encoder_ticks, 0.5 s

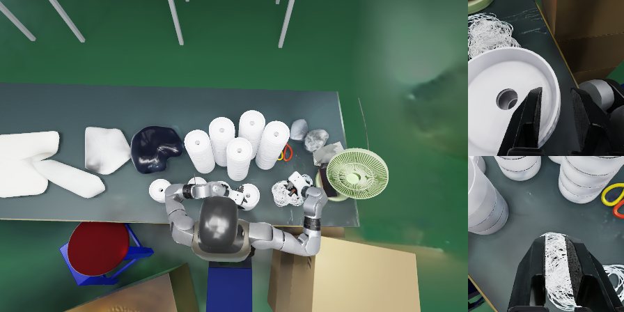R joints 14 -68 -41 -15 27 44 76, 216 -278 170, 45 49 -75, 72 -69 -2, 16. L joints -59 34 -50 -39 -45 59 -35, 122 -91 146, -29 -76 -59, -93 36 0, 25. Camera -19 -33 1155, 35 -1 -94, 2 -100 1
2207,1269,1585,1875,2356,2551,2913,16,1375,2432,1479,1604,1532,2718,1651,25

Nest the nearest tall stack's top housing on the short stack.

2207,1269,1585,1875,2356,2551,2913,17,1340,2573,1637,1574,1426,2727,1532,26
